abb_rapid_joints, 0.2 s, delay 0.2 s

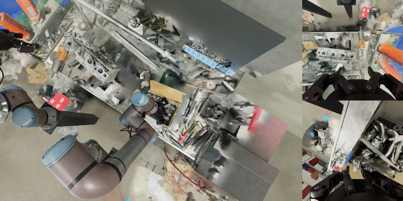R joints 78 -79 134 -155 -124 43, 429 -387 60, 2 -58 -81, 84 45 -30, 43. L joints 72 -127 113 -104 -81 -15, 371 339 421, 51 -1 -86, 1 100 -1, 88. Camera 362 -325 1170, 10 7 -99, 54 -84 0
T_ROB_R: MoveAbsJ [78.1,-78.9,134.0,-154.9,-124.1,42.8], vmax, fine, tool0;
T_ROB_R: g_MoveTo 43.2;
T_ROB_L: MoveAbsJ [72.0,-127.4,112.6,-103.6,-81.4,-15.0], vmax, fine, tool0;
T_ROB_L: g_MoveTo 87.6;

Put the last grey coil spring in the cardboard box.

T_ROB_R: MoveAbsJ [85.6,-89.3,128.4,-134.0,-124.8,51.1], vmax, fine, tool0;
T_ROB_R: g_MoveTo 43.4;
